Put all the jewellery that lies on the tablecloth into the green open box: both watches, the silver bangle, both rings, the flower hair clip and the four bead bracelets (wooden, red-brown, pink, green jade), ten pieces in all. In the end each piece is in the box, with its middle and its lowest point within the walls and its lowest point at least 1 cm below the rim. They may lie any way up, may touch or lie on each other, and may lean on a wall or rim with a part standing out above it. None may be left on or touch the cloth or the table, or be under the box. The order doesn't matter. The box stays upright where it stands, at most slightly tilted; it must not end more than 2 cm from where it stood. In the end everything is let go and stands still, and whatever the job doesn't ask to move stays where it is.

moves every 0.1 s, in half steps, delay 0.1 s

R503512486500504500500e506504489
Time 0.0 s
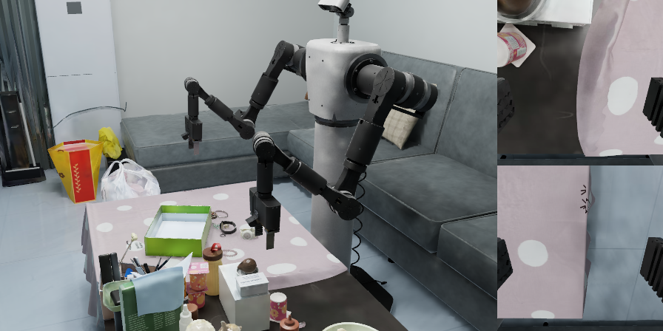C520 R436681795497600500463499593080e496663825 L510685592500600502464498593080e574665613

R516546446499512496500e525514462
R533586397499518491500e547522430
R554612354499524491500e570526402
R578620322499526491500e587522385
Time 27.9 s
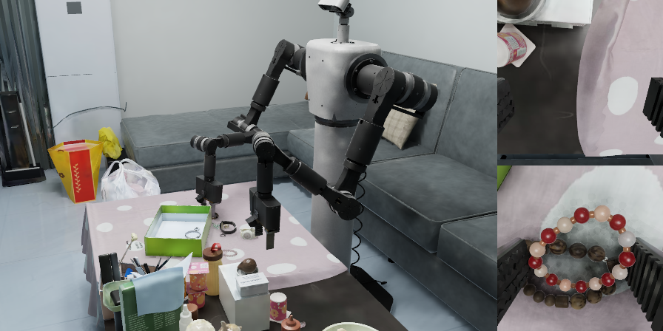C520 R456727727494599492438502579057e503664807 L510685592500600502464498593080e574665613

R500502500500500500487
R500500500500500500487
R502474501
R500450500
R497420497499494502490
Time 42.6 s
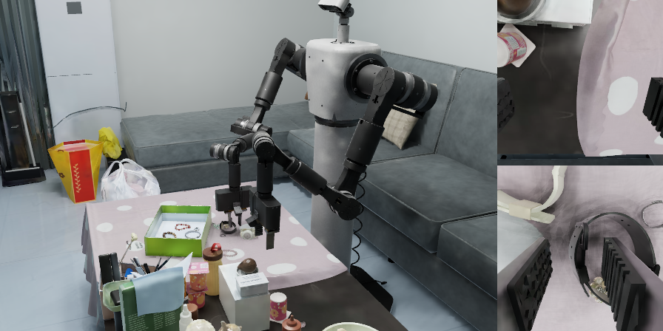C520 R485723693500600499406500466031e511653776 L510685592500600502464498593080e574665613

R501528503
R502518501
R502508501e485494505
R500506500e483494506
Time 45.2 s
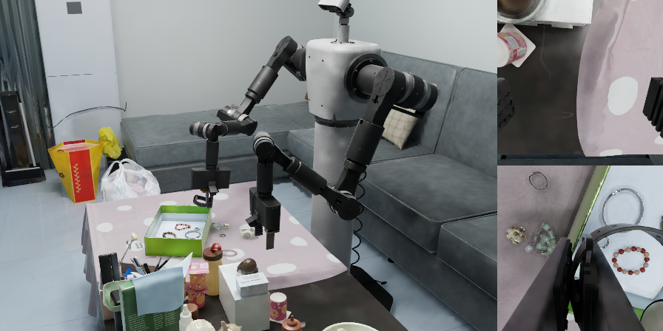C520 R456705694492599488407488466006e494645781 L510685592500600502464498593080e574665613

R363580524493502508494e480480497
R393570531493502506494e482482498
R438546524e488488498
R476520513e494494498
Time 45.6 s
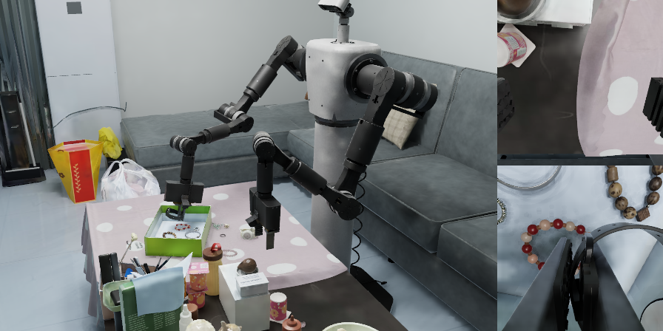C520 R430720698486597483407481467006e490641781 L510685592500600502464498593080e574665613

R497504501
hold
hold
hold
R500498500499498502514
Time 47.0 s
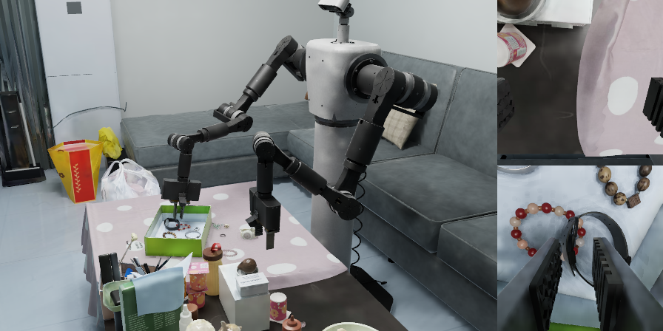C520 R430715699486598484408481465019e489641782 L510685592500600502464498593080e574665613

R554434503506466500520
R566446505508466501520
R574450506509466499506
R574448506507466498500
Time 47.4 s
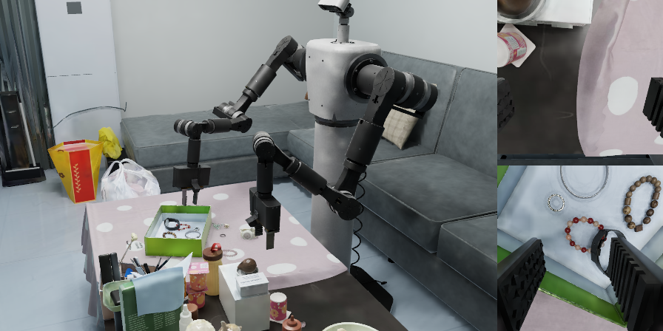C520 R443702700491599487420485441039e488643785 L510685592500600502464498593080e574665613

R566454505506466500500
R558460504506466500500
R532478501504482499500e488488504
R505494498e490490503
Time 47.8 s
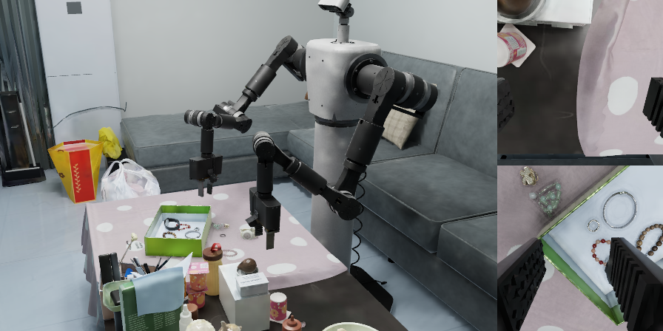C520 R456694701495599490436489424039e488644787 L510685592500600502464498593080e574665613

hold
hold
hold
R506514500500494500500e506506500
R527550501504480499500e520518499
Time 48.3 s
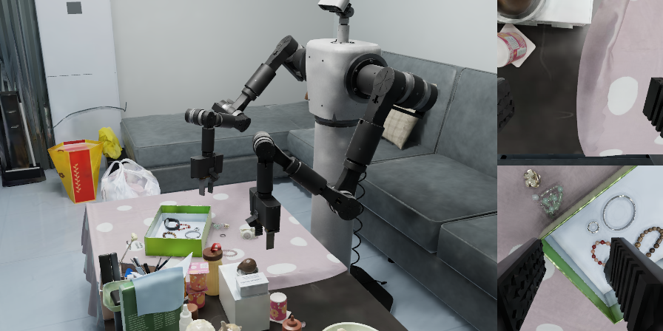C520 R457693701495599490438489422039e488643787 L510685592500600502464498593080e574665613

R556588504511464498500e536530494
R577610505512454496500e548538492
R583610505511452493500e551538493
R576594509510460495500e545532493
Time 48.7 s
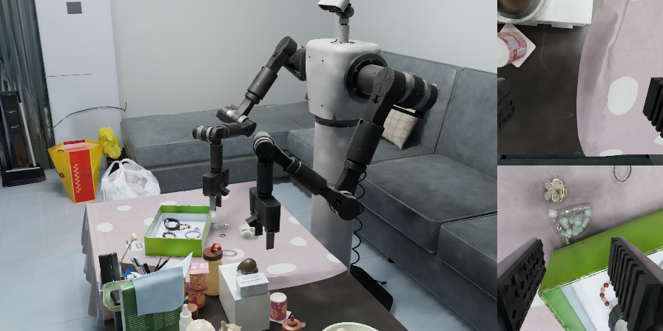C520 R466708701497600495458494409039e493648787 L510685592500600502464498593080e574665613

R554558505506476496500e531520496
R525522503503490497500e513508498
R506504500
hold
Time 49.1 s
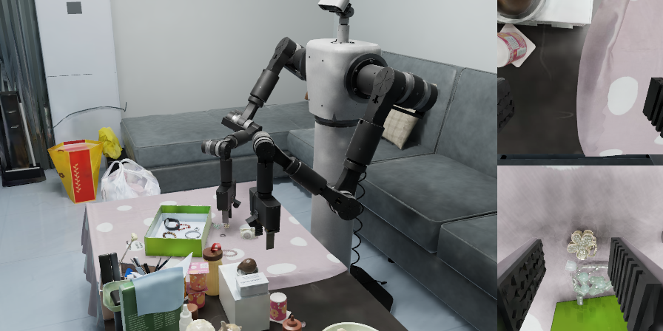C520 R477722703501600500478500402039e500653786 L510685592500600502464498593080e574665613

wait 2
R501512498
R499522496499502502500
R501524498
R504526501
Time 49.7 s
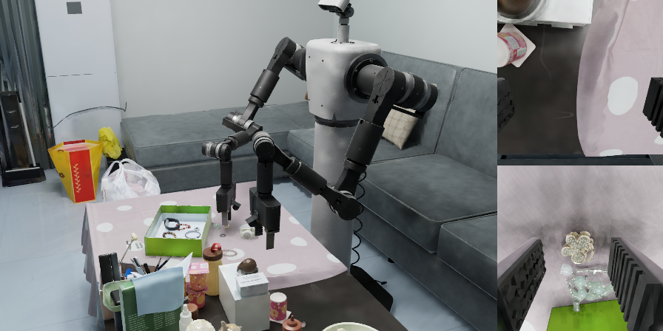C520 R476724702500600499478499403039e500653785 L510685592500600502464498593080e574665613

R502528501
R502520501
R502512501
R500508500e491494501
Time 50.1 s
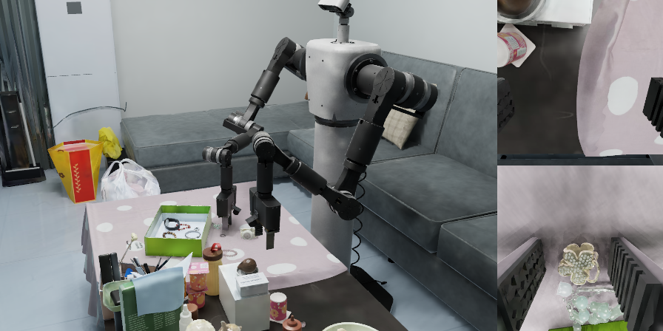C520 R477729702500600499477499403039e501653785 L510685592500600502464498593080e574665613

R500504500501500498469e491494501
R497500501500500500469
R502502501500500500484
R502500501500500500488
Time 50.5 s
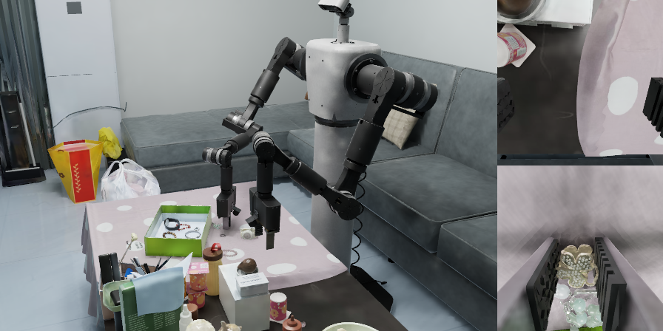C520 R477729702500600499478499402021e501653785 L510685592500600502464498593080e574665613

R502500501500500500488
R500500500500500500488
R498480499
R496462501
R474442495497498503490
R459428491496494505490
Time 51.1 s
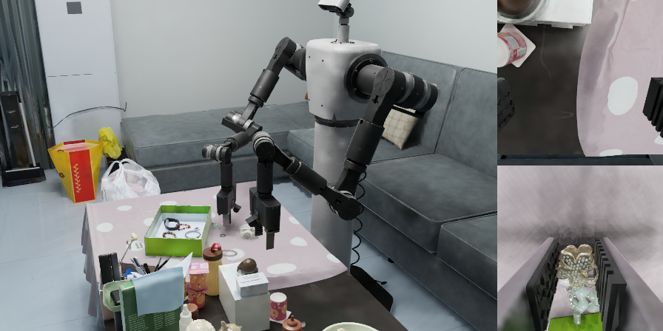C520 R476724702500600499478499402021e499652785 L510685592500600502464498593080e574665613

R447422489493494506490
R443422488493494506490
R448432490495492507490
R455440490493494506490
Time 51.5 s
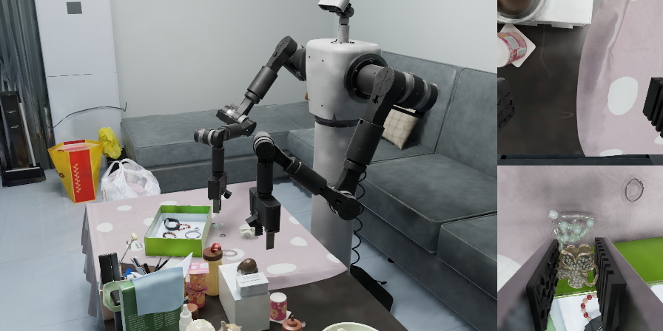C520 R466709700496600496483495402021e493647785 L510685592500600502464498593080e574665613

R474466495e475480506
R489490500e486488503
R495498502
hold
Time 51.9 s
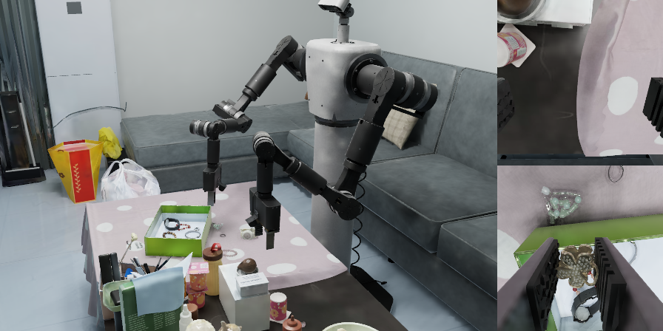C520 R462703699495600493486492401021e489643786 L510685592500600502464498593080e574665613

hold
R487506495e500498494
R456526482497498503490e504494484
R425552477494496504490e506492477
R418570480492494504490e508490471
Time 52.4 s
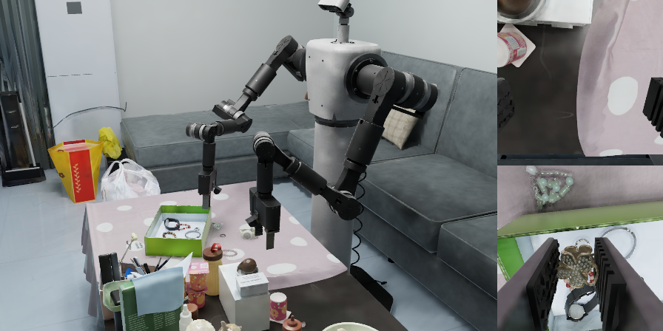C520 R455707697493599491487490401021e489642784 L510685592500600502464498593080e574665613

R429578489494492504490e508488471
R450570497499492504490e508488471
R477546500e506490479
R496516499e503496492
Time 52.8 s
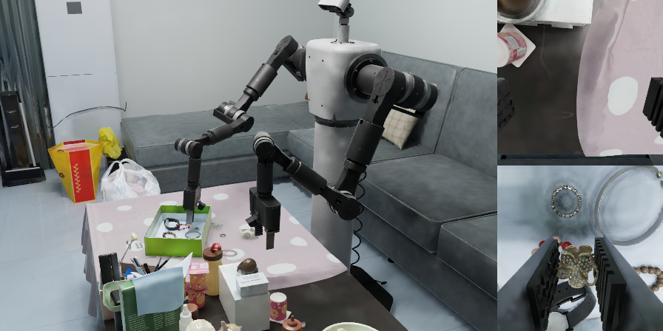C520 R441721695490599487493486401021e490640779 L510685592500600502464498593080e574665613

hold
hold
hold
hold
R500500500500498500514
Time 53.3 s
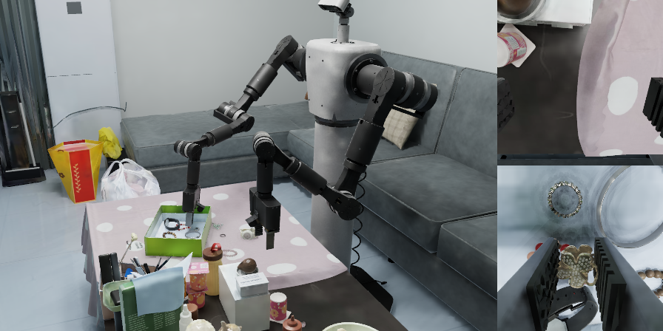C520 R440723694490599487493486401021e491640778 L510685592500600502464498593080e574665613

R500500500500498500513
R500500500500500500505
hold
hold
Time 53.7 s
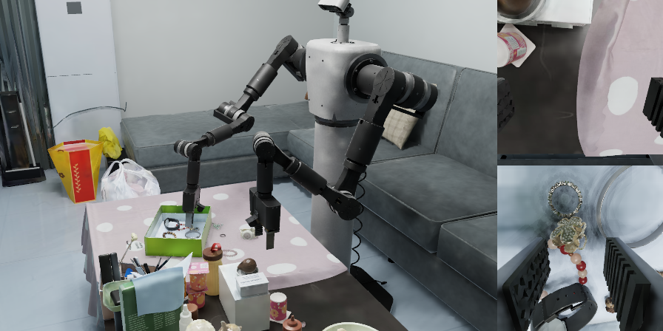C520 R440723694490599487494486401034e491640778 L510685592500600502464498593080e574665613

hold
R506480502
R514456503
R542444507501498498529
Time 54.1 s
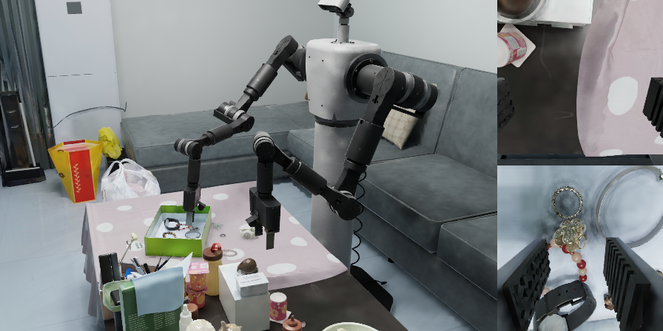C520 R441721695490599488494487401034e491640778 L510685592500600502464498593080e574665613

R568444517504498495529
R579446518506500496514
R581446517506500496500
R573452516506498496500
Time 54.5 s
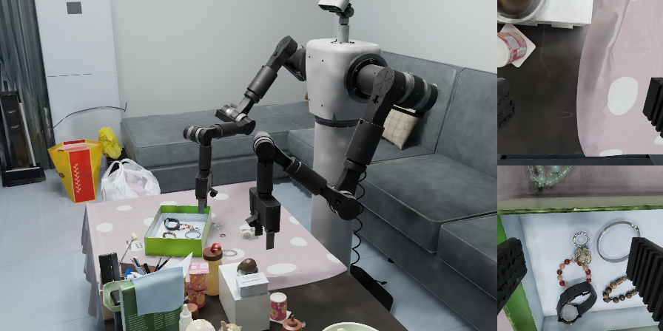C520 R455707698494599491494491401063e492645783 L510685592500600502464498593080e574665613

R567456514506498496500e499504508
R536476507e493498506
R504494501
hold
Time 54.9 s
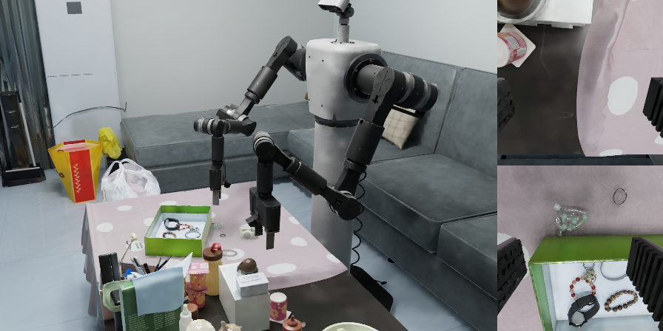C520 R467700700497600494495494400063e493647785 L510685592500600502464498593080e574665613

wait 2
R501526498503502499500e511506493
R503588499506502496500e536518483
R518632502509500493500e554528475
R530612507509500493500e546522479
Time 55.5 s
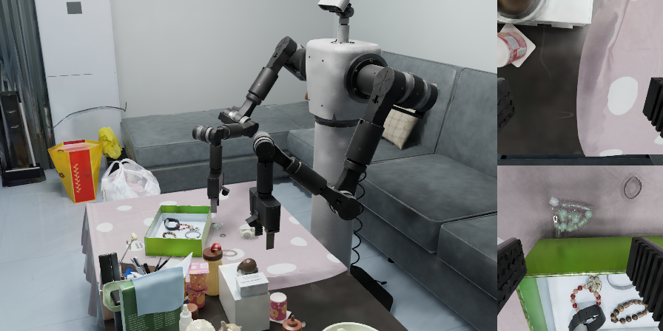C520 R466712700497600497493497400063e496649783 L510685592500600502464498593080e574665613

R520550503504500495500e522510491
R508510501
hold
hold
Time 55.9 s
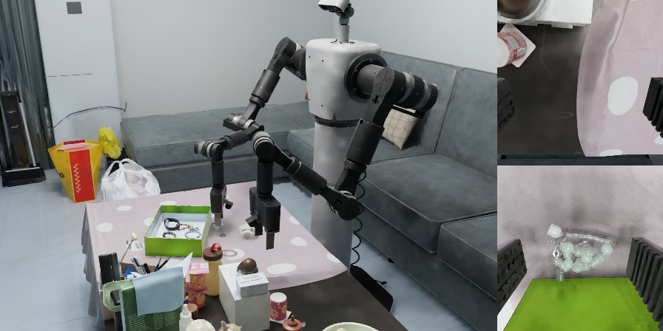C520 R469723701501600500493500400063e502651781 L510685592500600502464498593080e574665613

hold
R501510498
R501520498498496499500
R503526499
R502528501
R502526501
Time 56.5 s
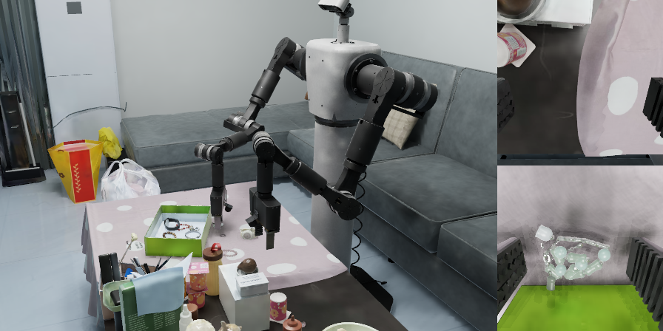C520 R468726701500600499495499400063e502651781 L510685592500600502464498593080e574665613

R502516501
R502508501e488494504
R500504500500500500471e488494504
R497502503502500501471
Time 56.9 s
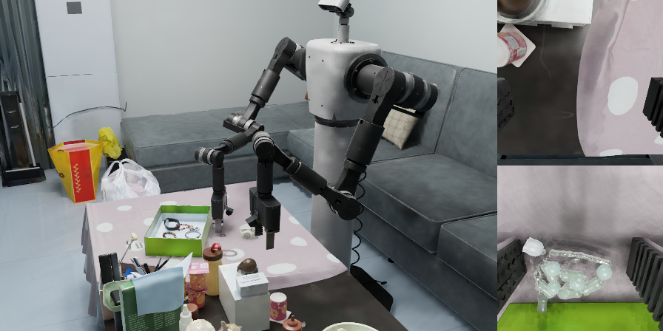C520 R469729700500600499496499400055e502651780 L510685592500600502464498593080e574665613

R499502502500500500486
R500500500500500500489
R500498500500500500489
R500500500500500500490
R500478500
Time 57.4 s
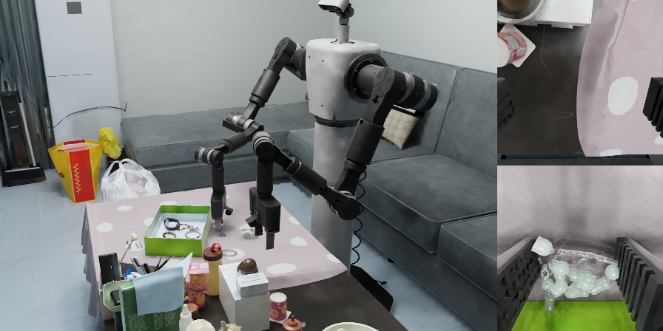C520 R469729701500600499495499400045e501651781 L510685592500600502464498593080e574665613

R500454500
R496428499494502504490
R496412499488502509490
R491404497488500510490
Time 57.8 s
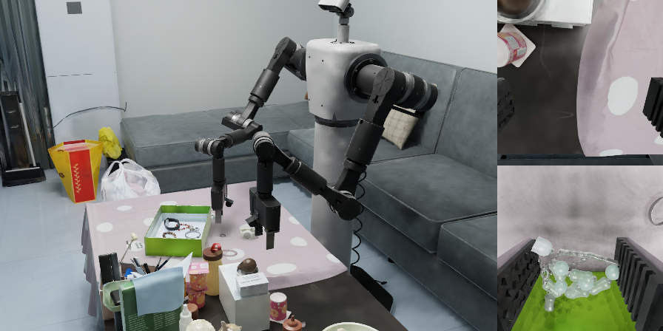C520 R469720701500600498495498400045e500651782 L510685592500600502464498593080e574665613

R488406498488500510490e471492526
R473424486488500510490e467482514
R455440477490498511490
R472466483494500504490
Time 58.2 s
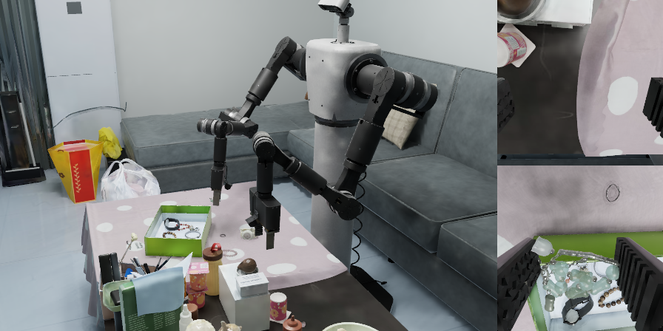C520 R466700698492599488496488401045e495650787 L510685592500600502464498593080e574665613

R491490497
hold
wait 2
R492504493497500501490e501500498
R468516478495502502490e502496490
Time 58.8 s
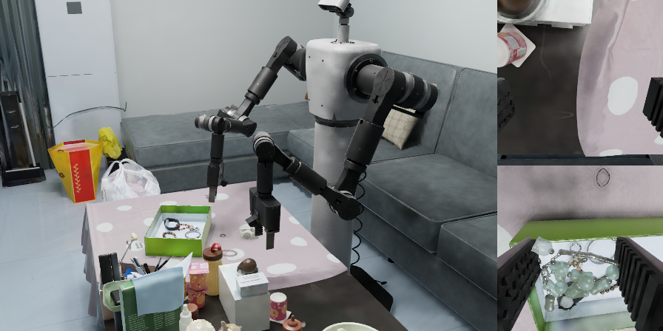C520 R463697697490599486495486401045e494648786 L510685592500600502464498593080e574665613

R440532461490502505490e502490477
R425546449487502506490e505484470
R421558450489504507490e506480462
R425564453489502507490e506478460
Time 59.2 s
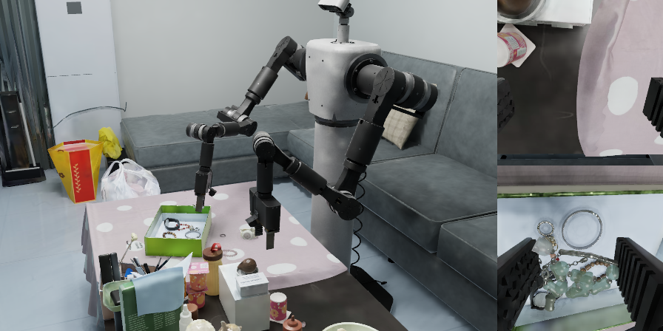C520 R449706688486597478495477403045e494646782 L510685592500600502464498593080e574665613

R439564463491500507490e507478462
R457560472493498508490e505480468
R476548478496498505490e505484474
R489528490499498502490e504488482
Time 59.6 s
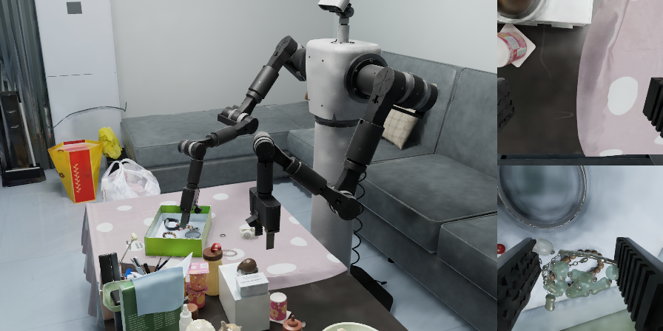C520 R436719680479594472497470405045e495642775 L510685592500600502464498593080e574665613

R498510495e502498494
hold
hold
hold
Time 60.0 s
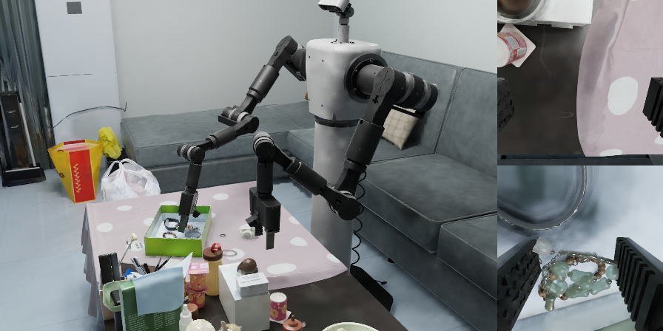C520 R435721679479593471498470405045e496641773 L510685592500600502464498593080e574665613

hold
R500500500500500500514
R500500500500500500513
R500500500500500500505
hold
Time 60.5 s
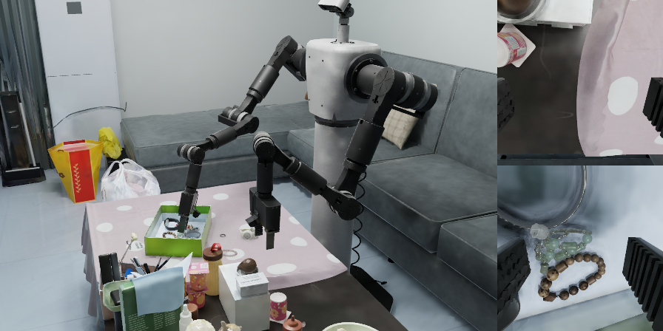C520 R435721679479593471498470405058e496641773 L510685592500600502464498593080e574665613

hold
hold
R502478507497502501500
R503454516
R504446546499516497522
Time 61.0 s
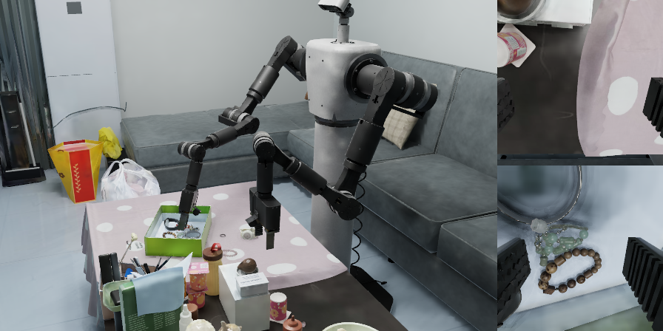C520 R436717680479593471498470405058e496643775 L510685592500600502464498593080e574665613

R507442573500530494522
R508442584499534496508
R511446587498534493500e494536568
R513448588498534493500e492528563
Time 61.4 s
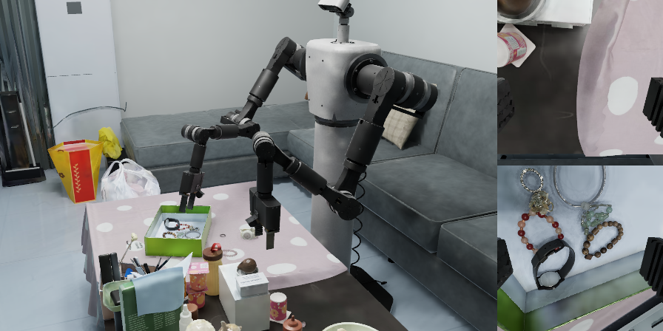C520 R438705695478594475476470408080e497651786 L510685592500600502464498593080e574665613

R505446591500534494500
R508446588500534494500
R509444586500534494500
R512448577498534493500
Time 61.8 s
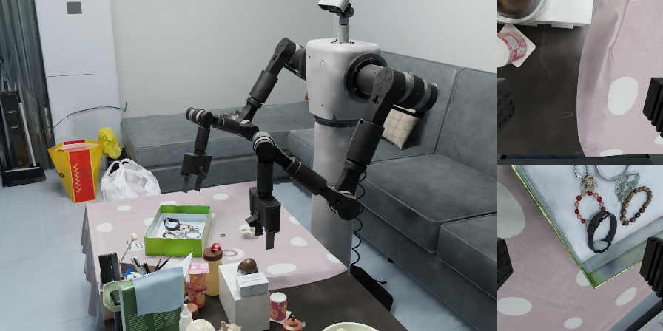C520 R441693713478596481451472418080e496656796 L510685592500600502464498593080e574665613

R509454569498534493500
R505476538499518497500
R499496508
hold
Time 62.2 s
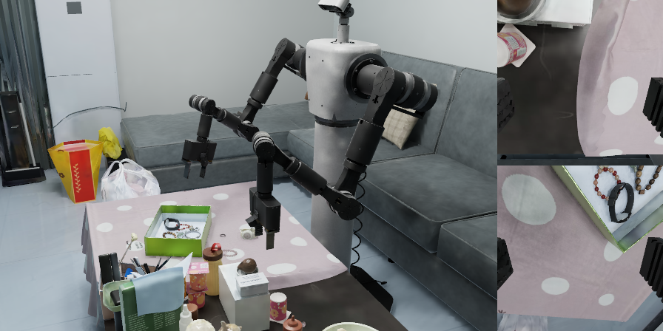C520 R443685725478596484436474428080e497658800 L510685592500600502464498593080e574665613

hold
hold
R498498510501508498500e501500498
R495494532498528493500e510506495
R492490561496552488500e524514494
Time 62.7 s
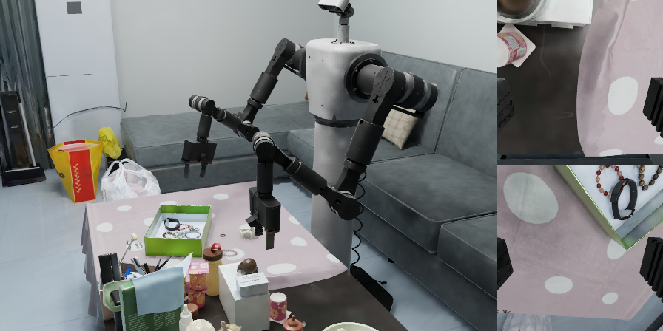C520 R442685727479597486431475432080e498659800 L510685592500600502464498593080e574665613

R497492590495572483500e532522493
R506498611495586479500e539524493
R517502623497592478500e541526494
R530508622500592477500e540524495
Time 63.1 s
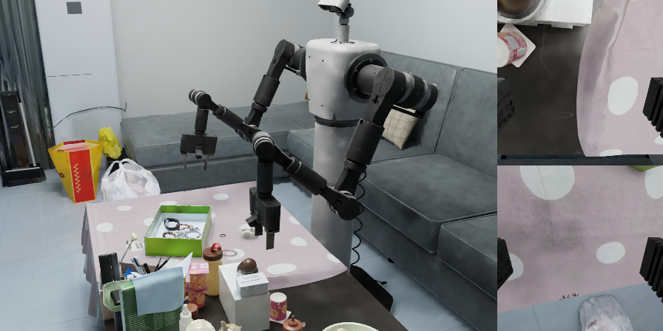C520 R442684745485599493405483474080e503662799 L510685592500600502464498593080e574665613

R537510607499584478500e536520496
R535510585502566484500e530516498
R524508551502538490500e518510498
R508504518499512496500e506504500
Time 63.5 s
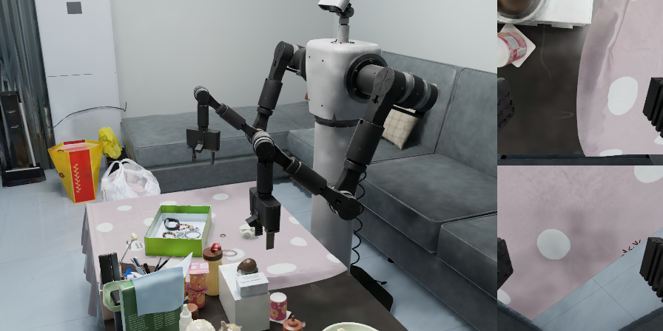C520 R449685768498600500406498535080e510666798 L510685592500600502464498593080e574665613

hold
hold
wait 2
L494512517501502498500e501504509
L478544565499510496500e500512534
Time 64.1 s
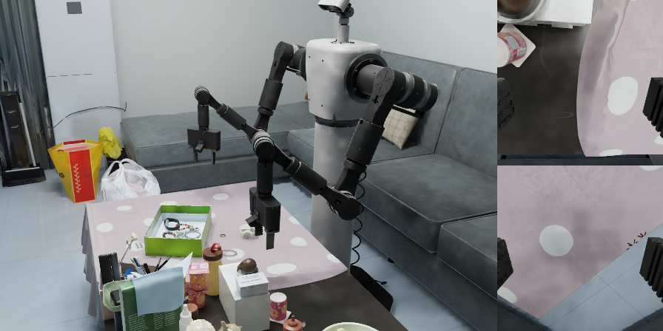C520 R450686770499600500409500540080e511667798 L509686592500600502464498593080e574665615

L465580630499518491500e503520567
L463604695500528489500e505526596
L468610739501534492500e509524614
L478600764501536496500e512518624
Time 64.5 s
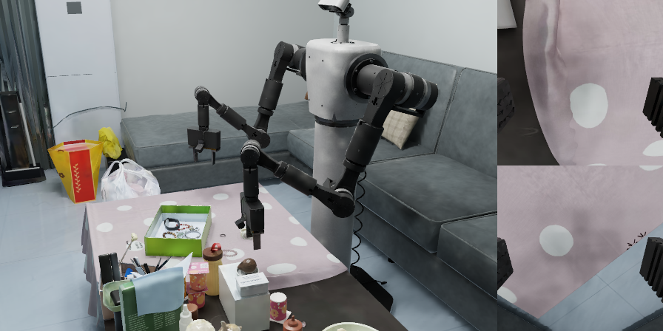C520 R450686770499600500409500540080e511667798 L501702621505600500478501597080e574668628

L491578769501536503500e513510622
L503550748502532505500e514504612
L511528698504526508500e512498590
L508512622502516505500e510498555
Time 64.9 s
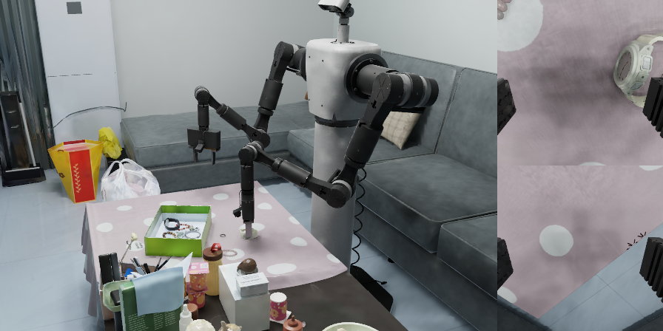C520 R450686770499600500409500540080e511667798 L498716668503600499499501600080e575670650

L506504549502508501500e503498522
L501500509
L502500501
hold
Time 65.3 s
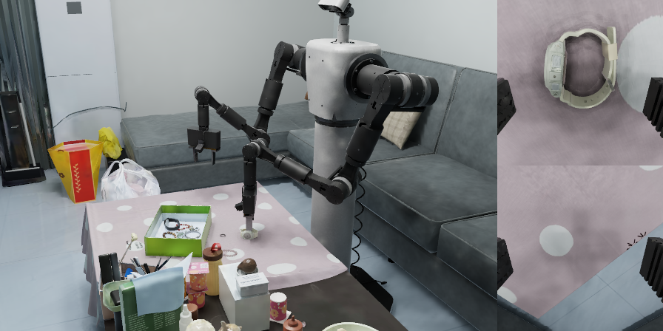C520 R450686770499600500409500540080e511667798 L499718684501600500507500600080e576670656

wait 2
L495502502500506500500
L490506503500510500500
L493514502500506500500e482498457
L498524499e485500448
L497528486
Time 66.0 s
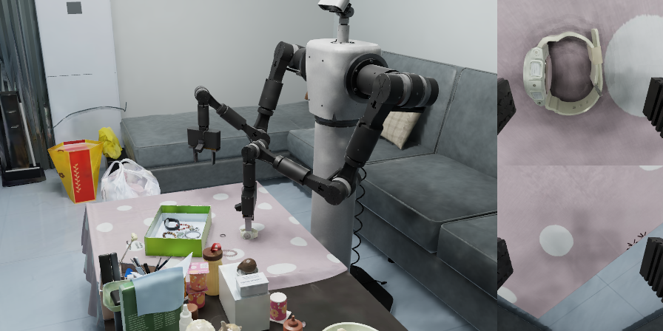C520 R450686770499600500409500540080e511667798 L499721686501600502511498599080e575670653

L500528494
L501528498e495500473
L502528501e493500468
L498524493
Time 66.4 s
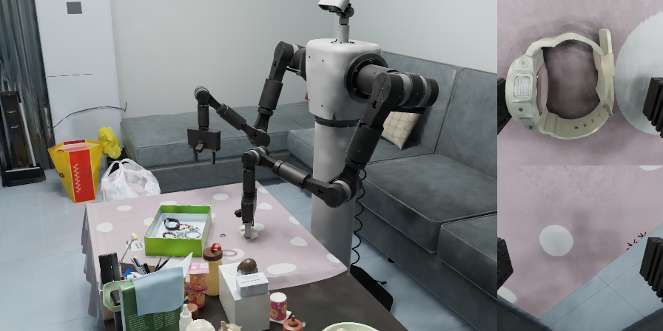C520 R450686770499600500409500540080e511667798 L499726686501600502511498599080e574670648

L499514496
L501508498
L500504500499500502460
L501502498500500500460e496498488
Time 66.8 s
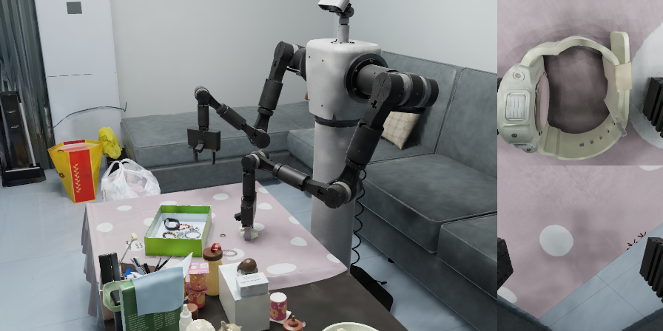C520 R450686770499600500409500540080e511667798 L498729685501600501511499599072e574670646

L501500498500500500474e494498487
L499498497497500501485
L500500500500500500486
L500500500500500500486
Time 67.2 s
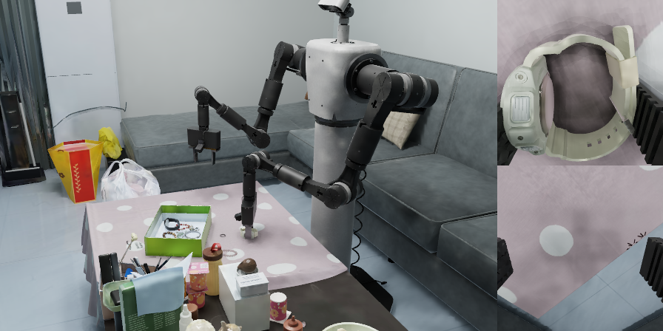C520 R450686770499600500409500540080e511667798 L498729686501600501511499599053e573670644

L495476496
L489454496
L454442485502500505490
L428438476501502509490
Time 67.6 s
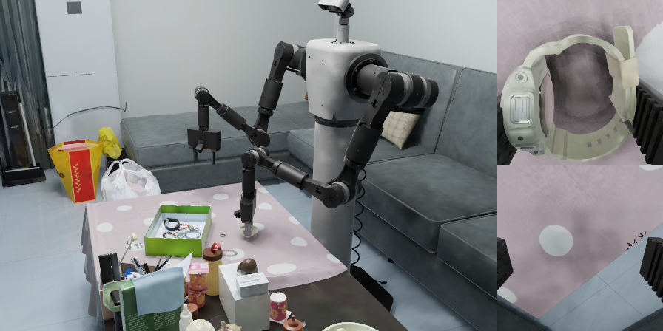C520 R450686770499600500409500540080e511667798 L497724684501600500512500599053e570668643

L417436472500502511490e435458468
L413436470501500509490e433452463
L411436463500500511490
L411436465500500511490
